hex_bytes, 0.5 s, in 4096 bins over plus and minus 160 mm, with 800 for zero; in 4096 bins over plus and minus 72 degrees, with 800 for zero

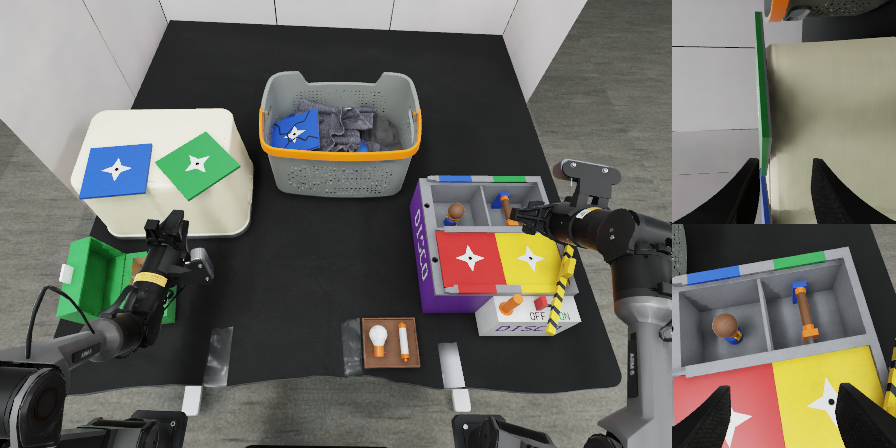R 369 569 344, 5 79 61, 99 6 -15, 57. L -285 654 378, 9 12 99, -1 99 -12, 28. Camera 857, 2 87 50, 100 -2 0

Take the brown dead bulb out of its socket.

8B14E0DD977A6CC9776A4800800800800800800B8A
